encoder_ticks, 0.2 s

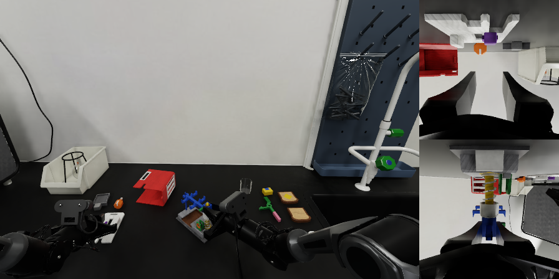R joints 23 126 -64 -30 -54 18, 475 -17 101, 69 72 -8, -72 69 0, 20. L joints 2 111 -43 -5 -36 3, 470 335 64, 94 6 -35, -6 100 0, 32. Camera -1 -16 531, 92 0 -39, 0 -100 0
2307,3487,1324,1702,1429,2248,20,2072,3312,1556,1987,1635,2081,32

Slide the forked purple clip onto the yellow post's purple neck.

2308,3501,1327,1704,1427,2245,0,2072,3312,1556,1987,1635,2081,31
